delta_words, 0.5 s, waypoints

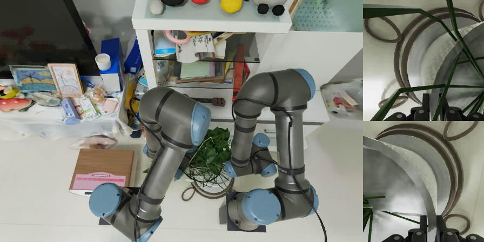R 303 1194 326, -23 96 -14, 97 24 3, 14. L 103 1193 322, 24 97 -7, 97 -24 3, 15. Camera 1426, 0 88 47, 100 0 0

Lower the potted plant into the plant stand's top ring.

R left 1 down 5 away 1 tipaway 0 close 14 L down 6 near 2 tipaway 0 close 15
